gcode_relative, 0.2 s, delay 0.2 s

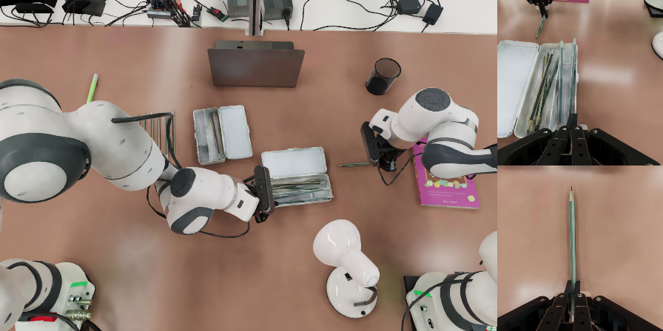R 412 -405 14, 0 0 -100, 99 13 0, 6. L 252 -65 39, 9 -66 -75, -99 -13 -1, 0. Camera -23 14 965, 39 0 -92, 3 -100 1

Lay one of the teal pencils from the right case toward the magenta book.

T1 G91 G1 X0.0 Y0.0 Z0.0 A0.0 B0.0 C0.0 S0.4
T2 G91 G1 X0.0 Y0.0 Z0.0 A0.0 B0.0 C0.0 S0.3
